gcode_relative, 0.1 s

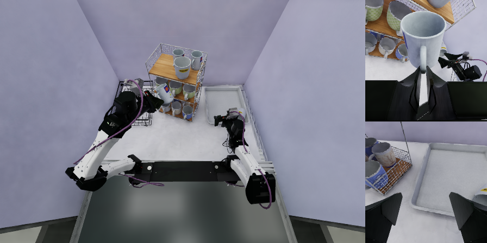R 307 -268 177, 97 19 -13, 19 -98 -3, 91. L 244 107 425, 82 -53 -23, -34 -77 54, 8. Camera -181 -1 956, 50 0 -87, -1 -100 -1

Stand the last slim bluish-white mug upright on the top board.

T1 G91 G1 X3.0 Y-12.5 Z-3.9 A1.6 B2.6 C-2.1 S91.2
T2 G91 G1 X9.6 Y0.0 Z10.2 A2.2 B-2.0 C1.6 S0.0
